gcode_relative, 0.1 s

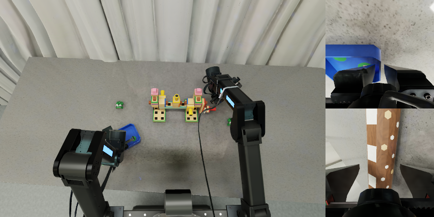R 550 -301 63, 25 -61 -75, -34 67 -66, 76. L 308 266 22, 45 23 -86, -47 88 0, 19. Camera 55 30 936, 43 1 -90, -1 -100 -2

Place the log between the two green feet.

T1 G91 G1 X-0.1 Y-3.5 Z-4.2 A0.0 B-0.1 C0.0 S76.2
T2 G91 G1 X0.0 Y0.0 Z0.0 A0.0 B0.1 C0.0 S19.8
